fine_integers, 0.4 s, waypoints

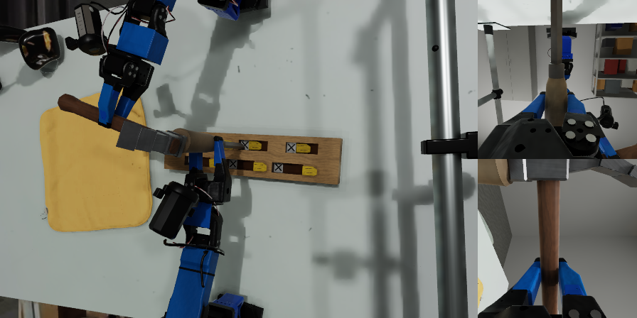R 84 -63 304, 31 95 5, -4 -5 100, 16. L -4 -28 178, -4 -100 -7, 100 -4 0, 29. Camera -273 -21 699, 38 2 -93, -92 -3 -38
8425,-6288,30435,2963,19833,20882,1649,-435,-2752,17792,12888,12454,-12023,2860

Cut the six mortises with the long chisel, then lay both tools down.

8790,-6657,35280,6265,20999,21948,0,-438,-2755,18019,12888,12454,-12023,0
